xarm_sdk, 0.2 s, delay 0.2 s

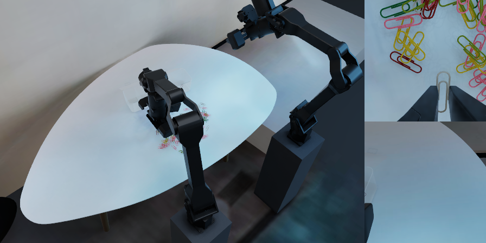R 357 -249 263, 75 1 -66, 0 -100 -1, 86. L 343 144 52, -2 1 -100, -99 14 2, 5. Camera -321 611 1077, 48 -42 -77, -66 -75 0
right.set_servo_cartesian([357.0, -249.4, 263.1, -178.8, -48.4, -0.7])
right.set_gripper_position(847)
left.set_servo_cartesian([343.4, 143.8, 52.1, 179.0, 0.6, -98.2])
left.set_gripper_position(53)

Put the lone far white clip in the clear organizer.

right.set_servo_cartesian([357.0, -249.4, 263.1, -178.8, -48.5, -0.7])
right.set_gripper_position(850)
left.set_servo_cartesian([357.7, 136.2, 55.7, 181.0, -0.1, -95.7])
left.set_gripper_position(0)
